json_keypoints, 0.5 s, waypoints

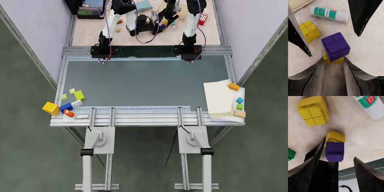R 203 -135 57, -2 9 -100, -71 -71 -5, 68. L 193 -112 15, 34 -92 -19, -94 -35 0, 32. Camera -1045 17 1318, 45 0 -89, -1 -100 -1
{"right": {"points": [205.4, -145.5, 176.3, 233.6, -103.8, 58.9, 171.9, -165.7, 54.7]}, "left": {"points": [152.2, -1.0, 38.1, 168.7, -120.5, 15.2, 217.3, -102.7, 15.5]}}

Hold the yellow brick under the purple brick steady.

{"right": {"points": [204.4, -181.1, 271.9, 223.8, -141.8, 151.8, 164.6, -207.1, 153.2]}, "left": {"points": [151.2, 0.3, 38.8, 156.9, -123.4, 16.1, 228.3, -96.6, 16.0]}}
